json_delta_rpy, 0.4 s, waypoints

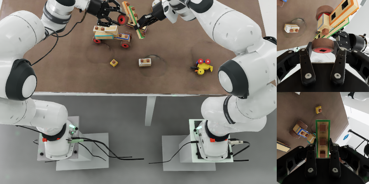R 432 -12 203, -16 75 -64, -55 47 69, 32. L 441 65 251, -7 -84 -53, 50 -49 71, 51. Camera -275 -21 1153, 36 0 -93, 1 -100 0

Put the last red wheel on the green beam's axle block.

{"right": {"position": {"x": -0.5, "y": -0.4, "z": -1.2}, "rotation": {"roll": -0.1, "pitch": 0.0, "yaw": 0.0}, "grip": 0.00}, "left": {"position": {"x": 2.1, "y": -1.0, "z": 0.0}, "rotation": {"roll": 0.1, "pitch": 0.0, "yaw": -0.3}, "grip": 0.12}}
